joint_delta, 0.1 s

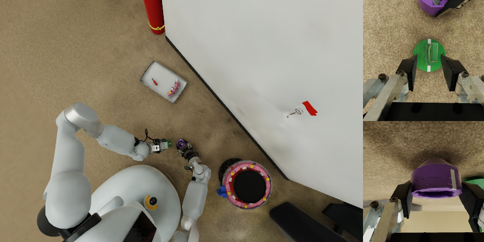R joints -42 87 -3 52 151 -5 47, 328 112 24, 4 71 -70, -100 6 0, 58. L joints 25 -39 69 -96 -66 10 -30, 247 170 49, 34 -22 -92, -55 -83 0, 37. Camera 382 164 1267, 4 5 -100, 76 -65 0

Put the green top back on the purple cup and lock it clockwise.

R500500500500500500500487 L500489498515498497506501
